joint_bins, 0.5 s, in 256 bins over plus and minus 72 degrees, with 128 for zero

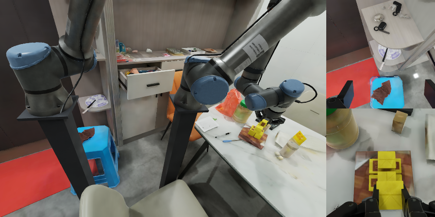R joints -188 -127 -141 21 110 -41, -106 -750 165, 29 -40 -87, -81 -59 0, 27. L joints -45 -54 -110 -84 69 39, 378 368 672, 50 0 -86, 2 -100 1, 87. Camera -565 -3 620, 79 -24 -57, -22 -97 11

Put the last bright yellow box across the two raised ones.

135 121 134 131 125 135 0 128 128 128 128 128 128 254
